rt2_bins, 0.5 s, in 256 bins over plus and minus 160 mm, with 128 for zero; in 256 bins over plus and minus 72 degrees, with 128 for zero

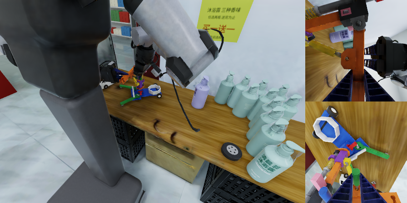R 300 -77 194, 25 27 -93, -97 9 -23, 15. L 276 -7 205, 38 -93 2, -21 -7 98, 21. Camera -279 -440 585, 69 33 -64, 44 -90 1

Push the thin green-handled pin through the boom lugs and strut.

0 129 138 129 128 128 128 227 128 128 128 128 128 128 209
